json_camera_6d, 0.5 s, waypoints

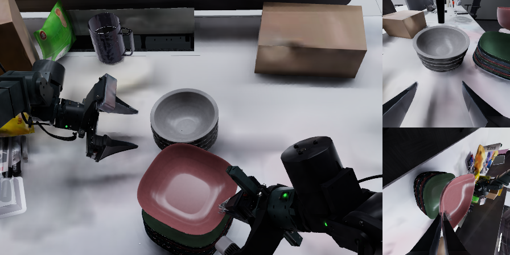R 57 121 612, -65 14 75, -61 -69 -40, 5. L -123 2 812, 91 19 37, 8 79 -61, 87. Camera 708, -2 -60 -80
{"right": {"position": [0.057, 0.121, 0.612], "rotation": [-0.462, 0.712, -0.529, -0.608, -0.689, -0.396], "gripper": 0.005}, "left": {"position": [-0.123, 0.002, 0.812], "rotation": [0.414, -0.583, -0.699, 0.083, 0.789, -0.609], "gripper": 0.087}}

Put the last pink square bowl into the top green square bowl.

{"right": {"position": [0.054, 0.125, 0.623], "rotation": [-0.466, 0.712, -0.525, -0.606, -0.689, -0.397], "gripper": 0.000}, "left": {"position": [-0.123, 0.003, 0.811], "rotation": [0.408, -0.588, -0.699, 0.080, 0.786, -0.614], "gripper": 0.088}}
